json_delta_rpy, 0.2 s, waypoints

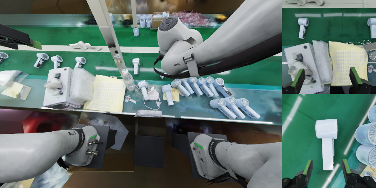R 517 -158 84, 17 -28 -95, -85 -52 0, 66. L 352 451 389, 48 1 -88, 3 -100 0, 91. Camera 108 7 597, 35 5 -94, 7 -100 -3

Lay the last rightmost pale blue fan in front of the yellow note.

{"right": {"position": {"x": 6.7, "y": -13.6, "z": -34.0}, "rotation": {"roll": 0.1, "pitch": 0.0, "yaw": 0.2}}}
